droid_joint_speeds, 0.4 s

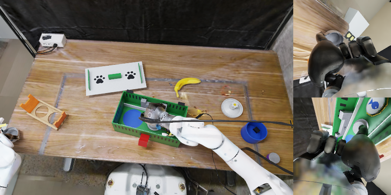R joints -33 -46 -37 -125 -69 31 39, 481 -33 127, 45 -19 -87, -50 -86 -7, 72, tips -36 -121 242, -34 -206 243, -7 -144 142, 13 -146 137, 32 -150 128. L joints 81 50 -16 -106 46 53 -42, 376 660 50, 0 -2 -100, 27 96 -2, 74, tips -42 128 234, -45 219 234, -12 153 144, 5 159 133, 24 162 123. Camera 111 -8 1038, 46 2 -89, 5 -100 0

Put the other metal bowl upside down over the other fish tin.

[-0.36, -0.38, 0.55, -0.45, 0.41, -0.18, -0.25, 0.18, -0.001, 0.003, 0.000, -0.002, -0.007, -0.001, 0.000, 0.000, 0.000, 0.000, 0.000, 0.000, 0.000, 0.000, 0.000, 0.08, 0.15, -0.29, -0.19, -0.21, -0.08, -0.44, 0.69, 0.000, 0.000, 0.000, 0.000, 0.000, 0.000, 0.000, 0.000, 0.000, 0.000, 0.000, 0.000, 0.000, 0.000, 0.000]
